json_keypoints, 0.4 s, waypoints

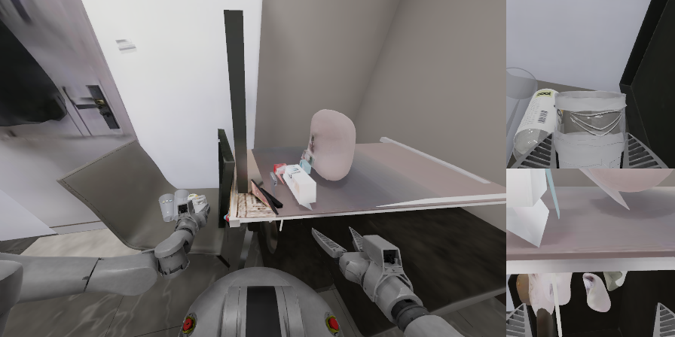R 332 -252 191, 92 2 -39, 3 -100 1, 119. L 530 287 95, 89 13 -44, 19 -98 11, 65. Base. Camera 37 26 648, 84 0 -55, 0 -100 0
{"right": {"points": [221.1, -254.4, 238.1, 329.8, -182.3, 190.9, 333.5, -321.3, 191.9]}, "left": {"points": [422.6, 272.3, 146.9, 537.7, 246.2, 99.3, 521.5, 328.7, 90.1]}, "base": [0.0, 0.0, 0.000]}

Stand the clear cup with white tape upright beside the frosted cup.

{"left": {"points": [377.2, 300.6, 107.3, 499.7, 276.1, 86.8, 488.1, 356.1, 81.9]}}
